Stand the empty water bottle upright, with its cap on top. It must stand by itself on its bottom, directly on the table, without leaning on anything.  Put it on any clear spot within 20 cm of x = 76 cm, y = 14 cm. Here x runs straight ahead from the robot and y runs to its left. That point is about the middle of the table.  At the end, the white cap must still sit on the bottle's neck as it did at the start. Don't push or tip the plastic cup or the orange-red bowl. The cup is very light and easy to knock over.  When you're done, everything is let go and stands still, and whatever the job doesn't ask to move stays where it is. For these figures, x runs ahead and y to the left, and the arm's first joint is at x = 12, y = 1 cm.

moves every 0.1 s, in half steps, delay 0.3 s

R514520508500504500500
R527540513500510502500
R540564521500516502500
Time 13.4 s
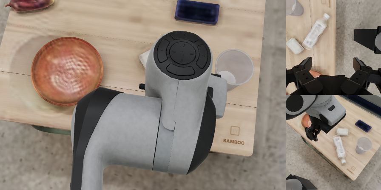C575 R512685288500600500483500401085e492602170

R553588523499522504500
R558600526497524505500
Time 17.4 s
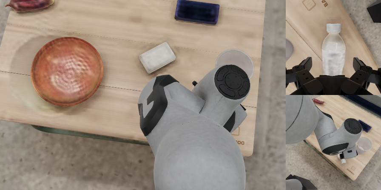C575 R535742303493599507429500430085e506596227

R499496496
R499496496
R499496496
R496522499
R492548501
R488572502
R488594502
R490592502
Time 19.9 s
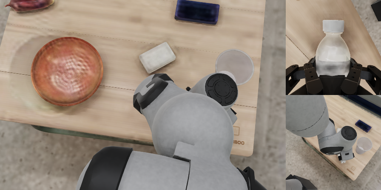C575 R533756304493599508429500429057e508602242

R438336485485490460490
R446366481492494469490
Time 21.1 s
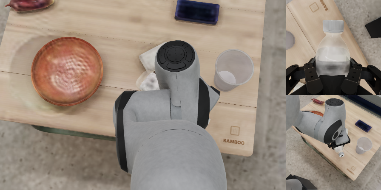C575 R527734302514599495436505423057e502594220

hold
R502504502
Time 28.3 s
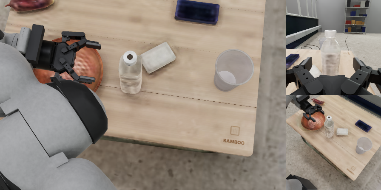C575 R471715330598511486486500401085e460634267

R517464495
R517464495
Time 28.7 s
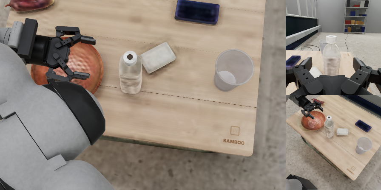C575 R470713330598511486486500401085e460634266

R512482498
R508492497
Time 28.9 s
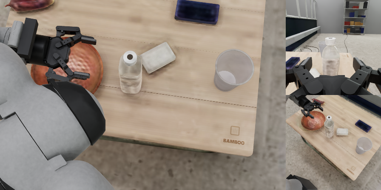C575 R471711330598510485485500401085e460633266

R505500495
R502506498
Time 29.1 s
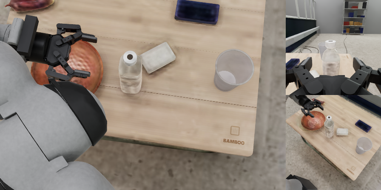C575 R472709330598510484484500401085e461632266

R498506500
R497506505
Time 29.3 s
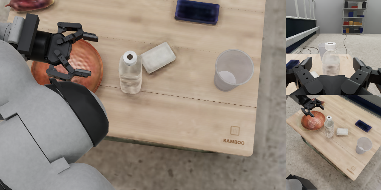C575 R472708330598510484484500401085e462631266

R495504507
R495502507
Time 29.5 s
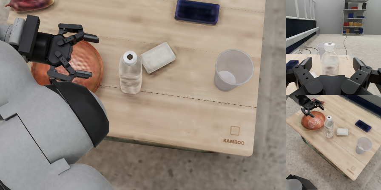C575 R473708329598509484484499401085e462631265

R497500505
R499500504
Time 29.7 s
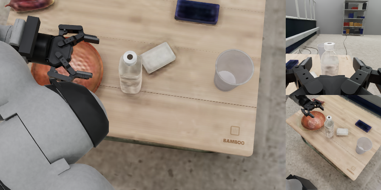C575 R473709329598510484484499401085e462631265

R499498504
R499498504
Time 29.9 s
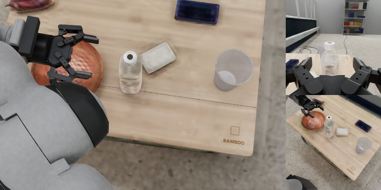C575 R473709329598510484484499401085e462631265

R499498504
hold
hold
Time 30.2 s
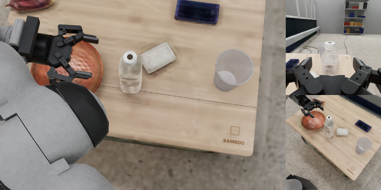C575 R472709329598510485485499401085e462631265

hold
hold
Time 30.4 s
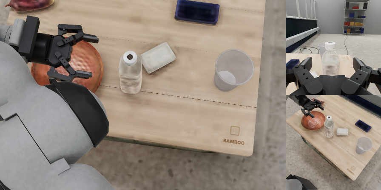C575 R473709329598510485485500401085e462631265

hold
hold
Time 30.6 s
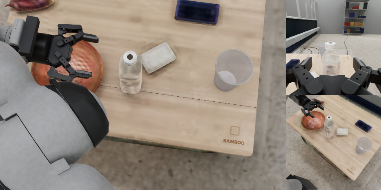C575 R473709330598510485485500401085e462631265

hold
hold
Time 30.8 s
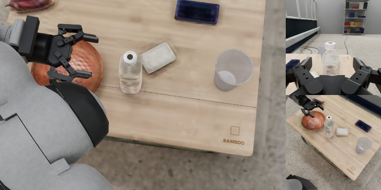C575 R473709330598510485485500401085e462631265

hold
hold
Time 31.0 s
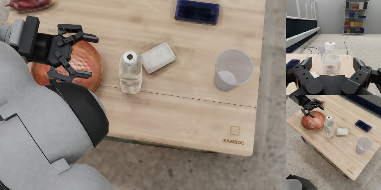C575 R473709330598510485485500401085e462631265

hold
hold
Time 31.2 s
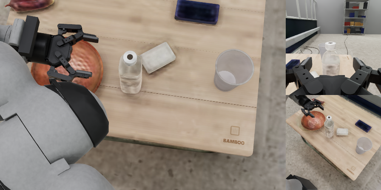C575 R472709330598510485485500401085e462631265

hold
hold
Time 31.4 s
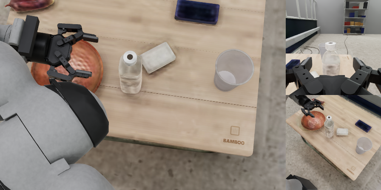C575 R472708330598510485485500401085e462631265

done
